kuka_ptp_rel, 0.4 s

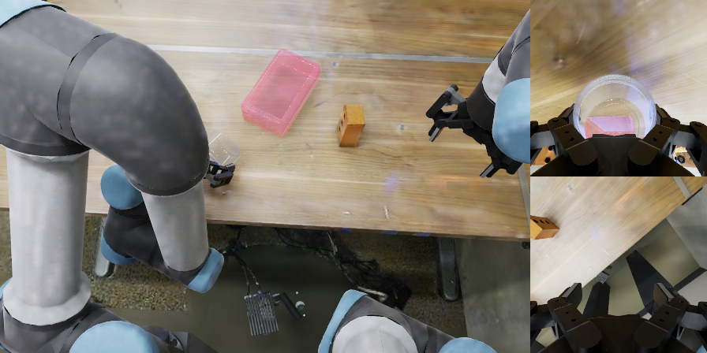R joints -204 -115 117 -89 -91 18, 323 -249 302, -5 1 -100, -66 -75 3, 85. L joints -204 -56 153 -232 -98 -172, 433 164 41, 58 -41 -71, 58 82 0, 82. Camera -11 48 896, 42 0 -91, 4 -100 2

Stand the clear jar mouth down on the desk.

L: PTP_REL {A1 0.04, A2 -0.05, A3 -0.07, A4 0.22, A5 -0.03, A6 0.14}
L: GRIP(46.6)
